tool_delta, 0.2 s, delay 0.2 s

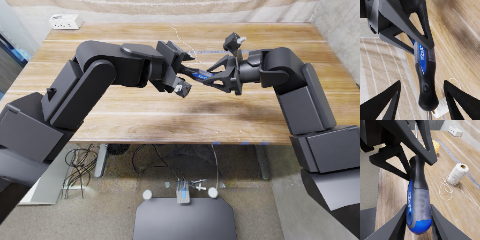R 78 333 332, -85 46 26, 26 -8 96, 32. L 15 311 342, 71 50 49, -36 86 -35, 63. Base. Camera 517, 0 87 50, 100 0 0

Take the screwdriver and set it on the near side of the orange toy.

R500500500500500500468 L499501502500500500501 B500500500
